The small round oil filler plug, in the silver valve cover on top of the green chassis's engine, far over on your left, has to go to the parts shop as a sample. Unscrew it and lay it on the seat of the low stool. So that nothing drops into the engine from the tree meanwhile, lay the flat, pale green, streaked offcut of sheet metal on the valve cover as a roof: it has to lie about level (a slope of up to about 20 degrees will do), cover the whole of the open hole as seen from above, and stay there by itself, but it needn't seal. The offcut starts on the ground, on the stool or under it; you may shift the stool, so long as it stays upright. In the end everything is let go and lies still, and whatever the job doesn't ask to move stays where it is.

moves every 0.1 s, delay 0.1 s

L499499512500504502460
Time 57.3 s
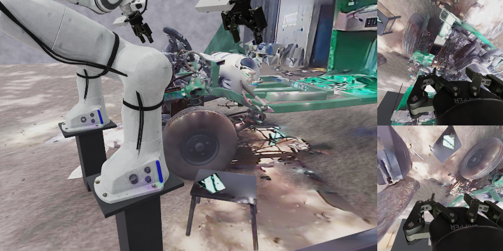C521 R547507447539588528446498584088e415464374 L444510595539588527440502580088e330464497

L497499524499508505460
L496498539499512507460
L496496550499514510460
L497495553499515511476
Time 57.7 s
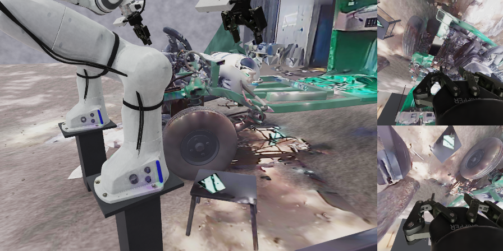C521 R547507447539588528446498584088e415464374 L442510602539589523447501585047e332460502

L500494554498516513482
L501494554498516513500
L500494554499516513500
L499494555500516513500
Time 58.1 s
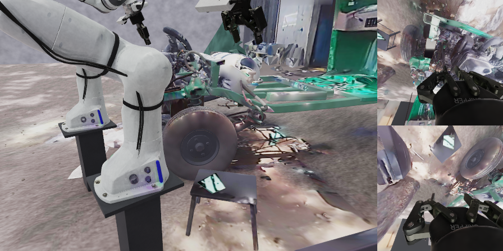C521 R547507447539588528446498584088e415464374 L441510616534593515461499592030e339450514

L498494556500516513500
L497493555500516513500
L496493555500516513500
L497493556500516513500
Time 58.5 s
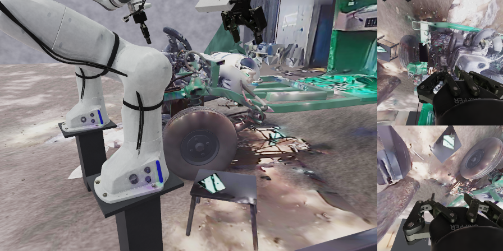C521 R547507447539588528446498584088e415464374 L439509629528596510475498597030e348444526

L497493555500516512500
L500495555499516512500
L502497554499516512500
L505498551498516511500
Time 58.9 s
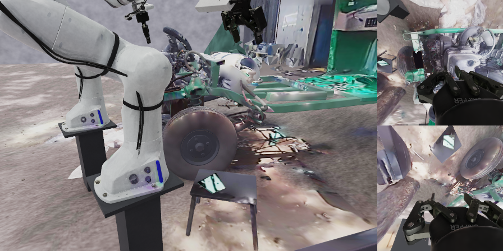C521 R547507447539588528446498584088e415464374 L437509643518598506491495599030e360440537

L509500550498515510500
L510502547498514510500
L511502543498513509500
L510501537499511508500
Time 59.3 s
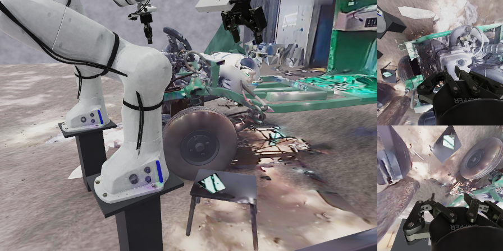C521 R547507447539588528446498584088e415464374 L437511658509600502508497600030e378439547

L509499527499508505500
L507498522499506504500
L505497518499506503500
L503497517499505502500
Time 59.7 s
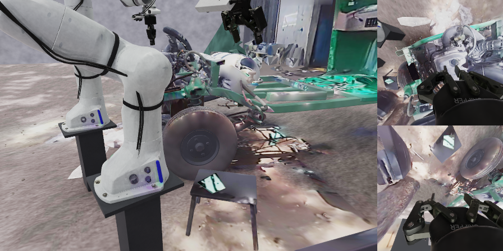C521 R547507447539588528446498584088e415464374 L439513664503600501515498599030e390440552

L503498516499504501500
L503498515499504501500
L503499514499504501500
L504499514499504502500
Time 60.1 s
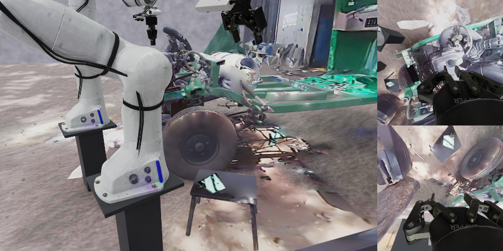C521 R547507447539588528446498584088e415464374 L439513668501600501519499598030e395442554

L504499513499503501500
L504498510
L503497507
L503496505
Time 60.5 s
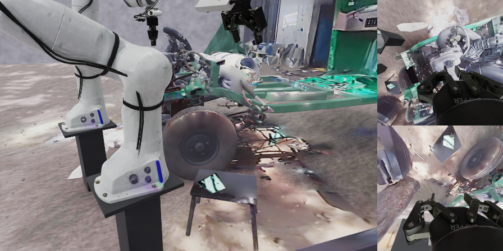C521 R547507447539588528446498584088e415464374 L440514670499600501521499598030e398443556

L502495504
L502495503
L501497503
L501499503
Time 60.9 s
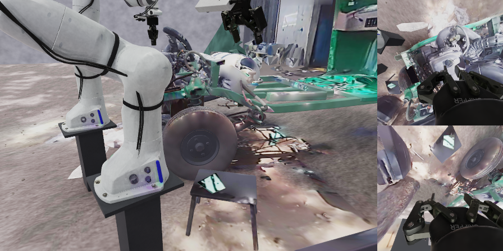C521 R547507447539588528446498584088e415464374 L440513670500600500522500598030e399443556

L501500502
hold
hold
hold
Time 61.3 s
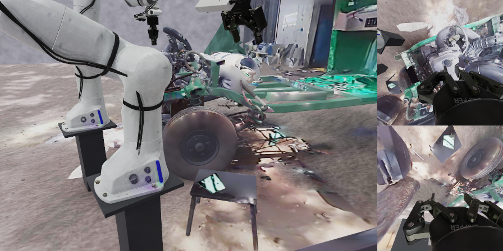C521 R547507447539588528446498584088e415464374 L440513671500600500522500598030e400444557

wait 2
L499509499
L499516498
L499519498
L500522499
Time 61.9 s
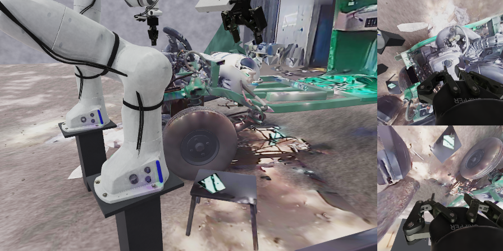C521 R547507447539588528446498584088e415464374 L440514671499600500522501598030e400444557

L501521500
L501517500
L501516499
L501515499
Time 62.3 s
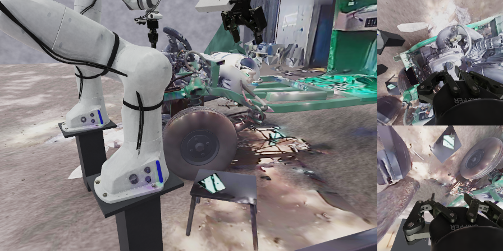C521 R547507447539588528446498584088e415464374 L440519671499600499521501598030e401444558

L502514499
L502514499
L503514499
L503514499
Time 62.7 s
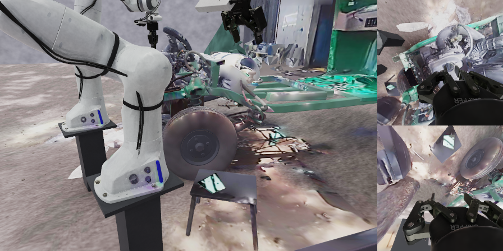C521 R547507447539588528446498584088e415464374 L439522671499600499521501598030e401444558

L503511499
L503509498
L503507498501501499470
L503506498501501499470
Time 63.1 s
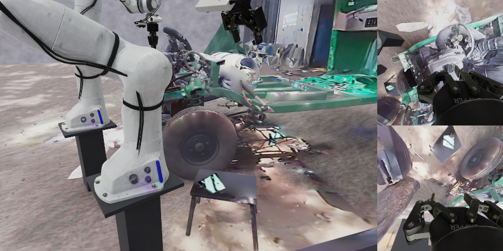C521 R547507447539588528446498584088e415464374 L439523671499600499521501598029e401444558

L503505498501501499472
L503505498501501499489
L504505500
L504505500
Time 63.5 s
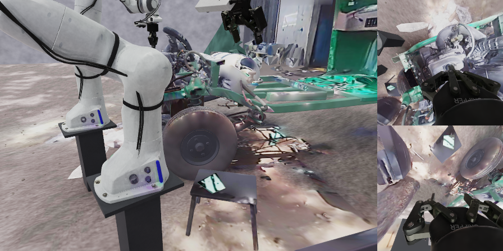C521 R547507447539588528446498584088e415464374 L439523671499600499522502598004e401444558

L504505500
L504505500
L504505500
L504505500
L504505500
L503505500
L503505500
L503505500
L503505500
L503505500
L503505500
L503505500
L503505500
L503505500
L503505500
L503505500
L503505500
L503505500
R500500506501502504468 L503505500502496499496
R500500511501503508468 L503505500502492499496
R500500520503506515468 L503505499502484499496
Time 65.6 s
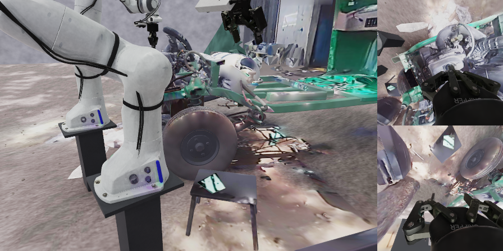C521 R547507447539588528446497584080e415464374 L439523671499600499522502598004e401444558

R501498530504508522483 L503505499502477499496
R502496537504509525500 L504505500502473499496
R504496540504509527500 L504505500502471500496
R505496541503510528500 L504505500502470500496
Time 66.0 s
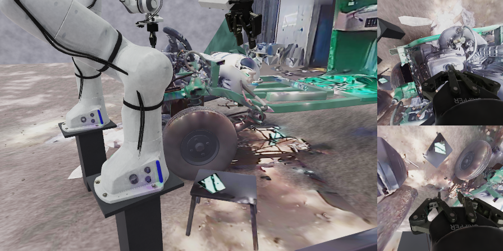C521 R546508452526592529454485588055e422457377 L439523671499600499503501600004e401444558

R505496541503510528500 L504505500502470500496
R505495540504510528500 L503505500502470500496
R505495539504510527500 L503505501502471500496
R504494538505510527500 L503505501502471500496
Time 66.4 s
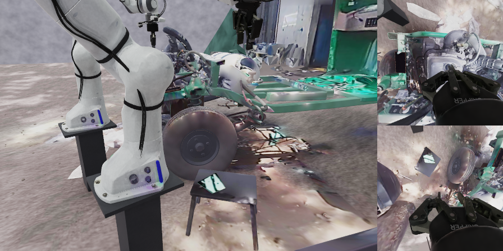C521 R546508463505595531468472591055e437446385 L439523671500600498475501597004e401444558

R504494538505510527500 L503505501502470500496
R503493538505510527500 L503505501501470500496
R504493537505510527500 L503505501501470500496
R504492537505510527500 L502505501501471500496
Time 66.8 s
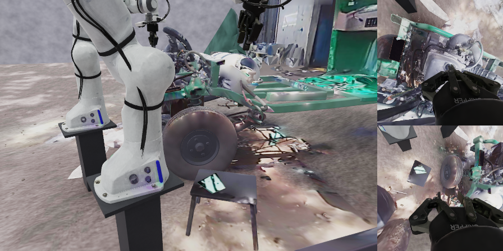C521 R547508472484592535486462592055e450440392 L439523671500600499449501586004e401444557

R504492537504510527500 L502505501501471501496
R504492538504510527500 L502504501501471501496
R505493538504510526500 L502504502501470501496
R505493538504510526500 L502503502501470501496
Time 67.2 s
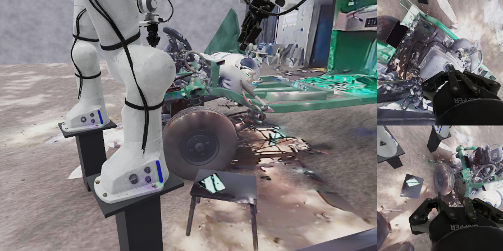C521 R547508482466584542505457590055e463438400 L439523670500600499427501569004e401444557

R505493537504510526500 L502502502501470501496
R505492537504510527500 L502502502501470501496
R505492537504510527500 L502502502501470501496
R506492537504510526500 L501502502501469501496
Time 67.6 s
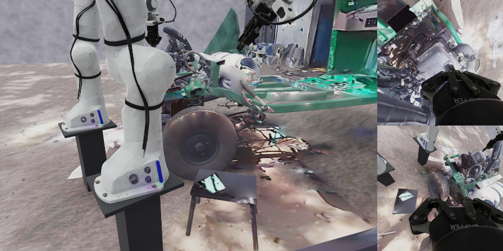C521 R547508492451571550525457587055e473437408 L439522670501600499411501545004e401444557

R506492536504510526500 L501502502500469501496
R505492536504510526500 L501503502500469501496
R505491535504510526500 L501503502500470501496
R505491535504509526500 L501498502500475502496
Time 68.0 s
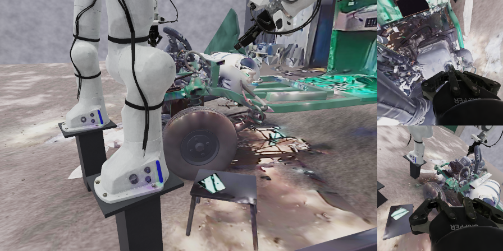C521 R548508502440555558544462581055e482439415 L439522671502600499401502517004e401444557

R506491535504509526500 L501493502500480502496
R506491534504509526500 L501482501500481502496
R505492534504509526500 L500470500500480502496
R502492532504509526500 L498461494499488498496
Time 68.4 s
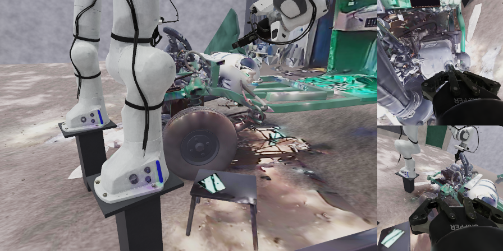C521 R548507511435537567560472575055e489441420 L439520671502600500400502497004e401444556

R500492532504509526500 L495457488498497495496
R494492531505510526500 L493465480496506489496
R489493530505510526500 L491473475495512484496
R485493526504509525500 L489480472495516480496
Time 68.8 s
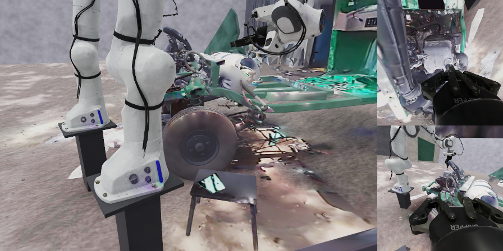C521 R548507521435518574573485567055e494444424 L439511670507600500400507494004e398443556

R484493523504508523500 L487486470494517478496
R489492515503506516500 L487489468494518478496
R494493509502504510500 L488490468494518478496
R498492505501503506500 L491490468494518478496
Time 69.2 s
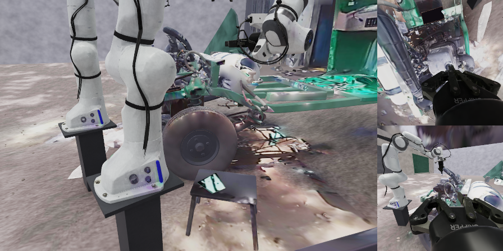C521 R544507526438504578578497562055e494444426 L436507665526596493404526510004e389440553

R500491503501502505500 L492490468494518478496
R500491503501502504500 L494490469494519478496
R500492503501502504500 L494491470494519478496
R499493502501501503500 L496491470495518479496
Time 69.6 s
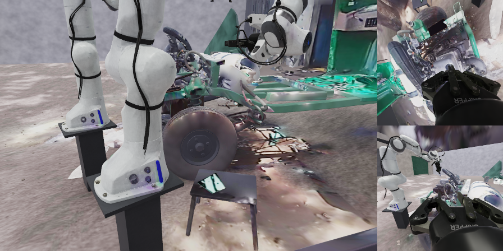C521 R545506527439502579579499561055e494444426 L434505659544588482415547525004e384440552

R497495501 L496492471495518479496
R497496500 L500493463492516479496
R498497499 L502494456488514480496
R498498499 L508497451486512481496
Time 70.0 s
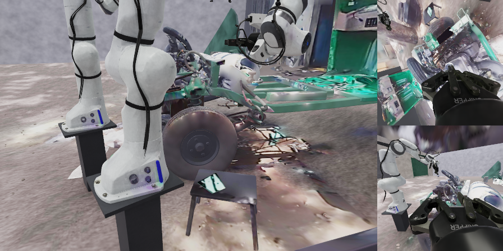C521 R544505528439500580580501561055e494444426 L434503650558575469433566535004e382440552

R499498499 L512499450486511481496
R499498499 L510500461489508486496
L511499460489508485496
L512496456488509484496
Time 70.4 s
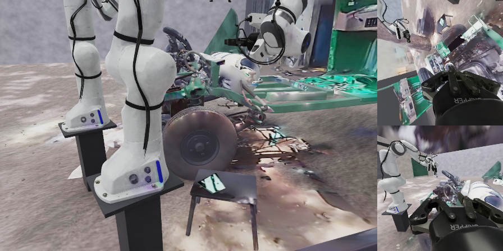C521 R544505528439500579579501561055e493444426 L438503638566560455449580532004e381440552

L509495462489507487496
L510496460488508486496
L513495457487509484496
L510496464490508486496
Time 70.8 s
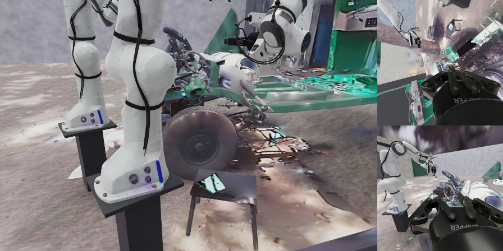C521 R544504527439500579579501561055e493444425 L442503627570545444464589527004e381440552

L513498463491507488496
L516498460491506489496
L517496459491506490496
L519494454492506492496
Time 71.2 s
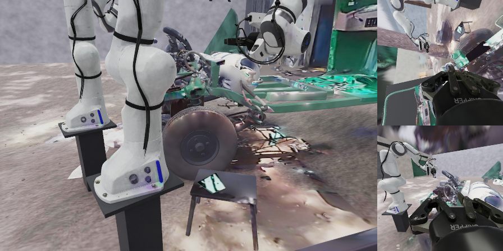C521 R544504527439500579579501561055e493444425 L447504617571531436477595520004e381440552

L521491451494505494496
L523488447495504494496
L519487455496502495496
L519486453496502496496
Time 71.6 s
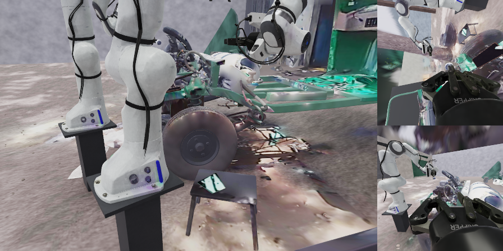C521 R544504527439500579579501561055e493444425 L455506607569526432482597518004e378439550

L520486453495501497496
L524487449495502497496
L520488456495502498496
L521489456495502498496
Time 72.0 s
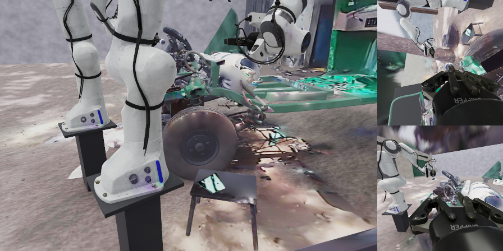C521 R544504527439500579579501561055e493444425 L460505598568523431484597517004e372438545

L522490456495502498496
L525490452495502498496
L520490458495501498496
L522490458495502498496
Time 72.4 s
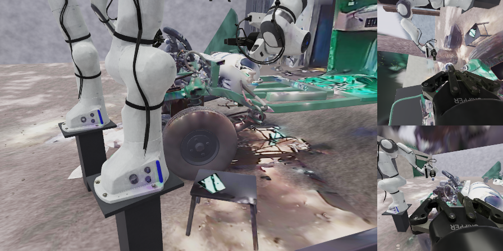C521 R544504527439500579579501561055e493444425 L469505586568520429487598515004e368438542

L523490459495502498496
L528491456495502498496
L523492462496502499496
L524492462496502499496
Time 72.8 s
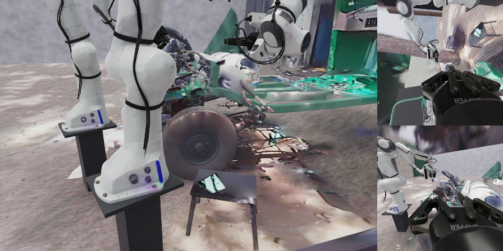C521 R544504527439500580580501561055e493444425 L477505577567517428489599513004e367438541

L526491463496502499496
L531491461495502498496
L525491466496503499496
L527493468496503499496
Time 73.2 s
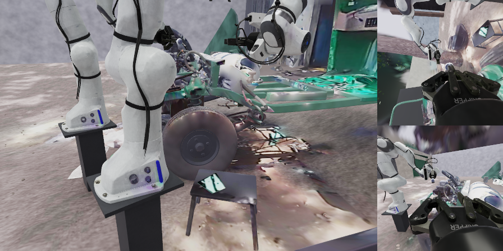C521 R544505527439500580580501561055e493444425 L486504569566514426491599510004e368438541

L530495470496503499496
L536497469496503499496
L531500474497503499496
L534502475498503499496
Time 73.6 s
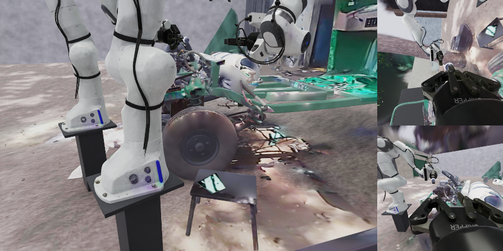C521 R544505527439500580580501561055e493444425 L494503562566510425493599507004e371438542

L537502477498504499496
L543500476498504498496
L537500480499504499496
L539502479499504499496
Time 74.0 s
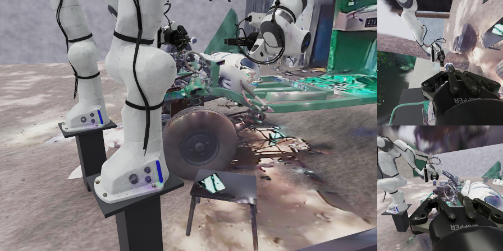C521 R544505527439500580580501561055e493444425 L503503556565507424494600504004e377438542

L541501478499504498496
L545500476499504498496
L537500479500504498496
L539500478500504498496
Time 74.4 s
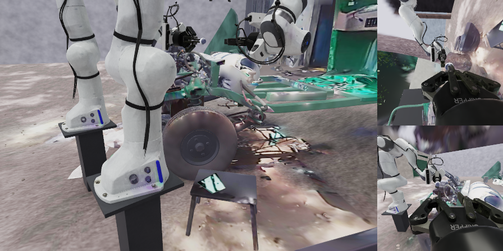C521 R544505527439500580580501561055e493444425 L514504550564505423496600502004e386438543

L538499479499504498496
L537498479499504498496
L534499480499504498496
L527498483500504498496
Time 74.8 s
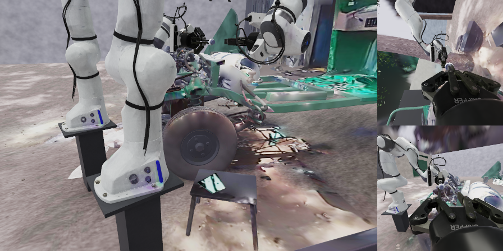C521 R544505527439500580580501561055e493444425 L524505545563503422497600501004e395439543

L522498486500503498496
L518496487499503498496
L516495488499503498496
L514494488499503498496
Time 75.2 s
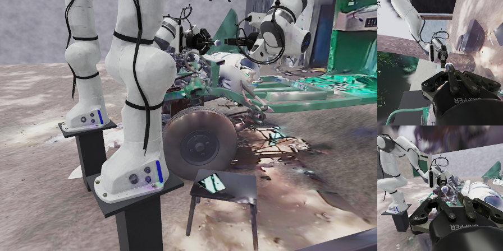C521 R544505527439500580580501561055e493444425 L530506543562502422497600501004e401440542

L513494488499503498496
L513494488499503498496
L512495488499504498496
L512495488500504498496
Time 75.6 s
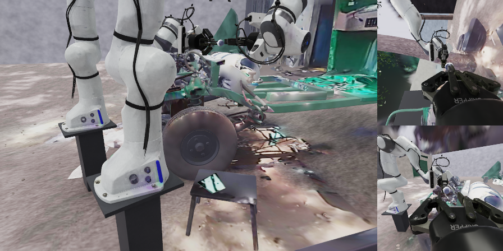C521 R544505527439500580580501561055e493444425 L533506541562501422498600500004e403441542

L509495489500503498496
L507494490499503498496
L504494491499503498496
L503493492499503499496
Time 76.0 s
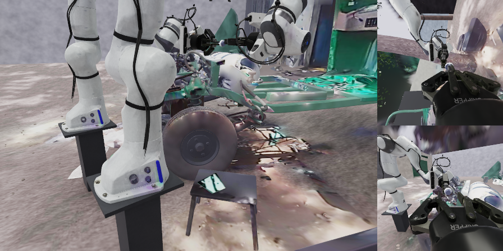C521 R544505527439500580580501561055e493444425 L535506540562501421498600500004e405442542

L503493492500503498496
L503493492500503498496
L502494493
L502497496
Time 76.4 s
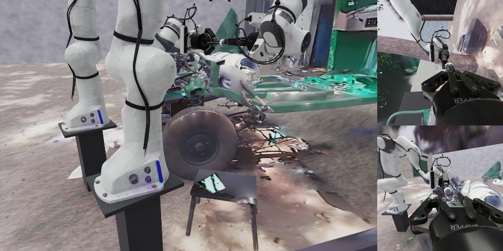C521 R544505527439500580580501561055e493444425 L536505539561501420499600500004e405442542

hold
hold
hold
L499500502
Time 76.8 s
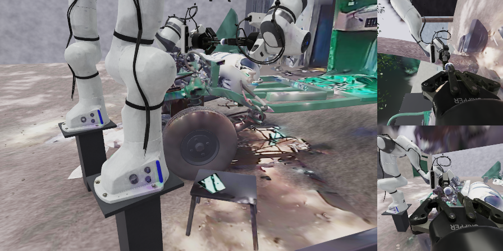C521 R544505527439500580580501561055e493444425 L536505538560500420500600500004e406442542

hold
hold
hold
hold
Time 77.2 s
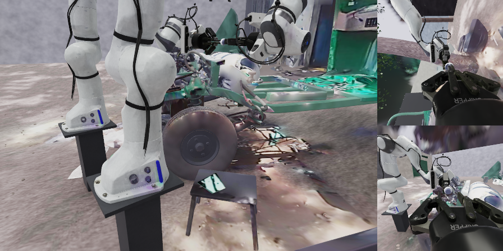C521 R544505528439500580580501561055e493444426 L536505539560500420500600500004e406442542

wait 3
R495502508
R490502516
R487503522
R486502524
R489500522
R492498519502502501500
